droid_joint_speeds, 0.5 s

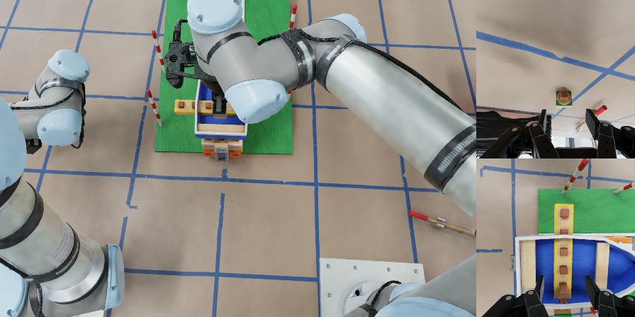R joints 121 -84 102 -116 -95 -61, 424 5 222, 15 1 -99, 99 2 15, 59. L joints -76 -102 -133 -41 135 80, 369 522 67, -24 66 -71, -94 -35 0, 59. Camera -4 -44 900, 39 1 -92, 5 -100 1

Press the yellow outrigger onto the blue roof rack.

[-0.02, 0.05, 0.05, -0.09, 0.02, -0.01, 0.32, 0.00, 0.00, 0.00, 0.00, 0.00, 0.00, 0.32]
